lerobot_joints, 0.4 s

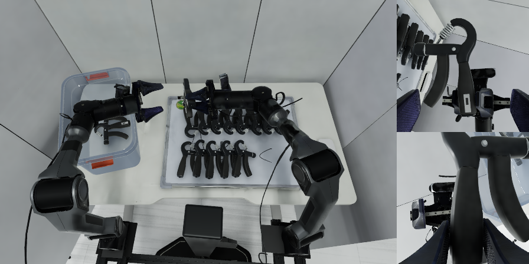R joints 25 108 -88 85 59 4, 372 49 317, 11 97 -21, -29 -17 -94, 30. L joints 9 89 -64 -84 67 4, 376 154 324, 45 -86 -23, 31 -10 95, 84. Camera -89 6 961, 47 2 -88, 3 -100 -1
{"right_j1.pos": 24.8, "right_j2.pos": 108.5, "right_j3.pos": -87.5, "right_j4.pos": 85.1, "right_j5.pos": 58.8, "right_j6.pos": 3.7, "right_grip.pos": 30, "left_j1.pos": 9.2, "left_j2.pos": 88.8, "left_j3.pos": -63.9, "left_j4.pos": -83.8, "left_j5.pos": 66.9, "left_j6.pos": 4.0, "left_grip.pos": 84}

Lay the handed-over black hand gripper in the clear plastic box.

{"right_j1.pos": 24.4, "right_j2.pos": 107.8, "right_j3.pos": -88.3, "right_j4.pos": 86.6, "right_j5.pos": 60.0, "right_j6.pos": 2.7, "right_grip.pos": 0, "left_j1.pos": 8.8, "left_j2.pos": 89.5, "left_j3.pos": -63.2, "left_j4.pos": -85.6, "left_j5.pos": 67.2, "left_j6.pos": 5.5, "left_grip.pos": 84}
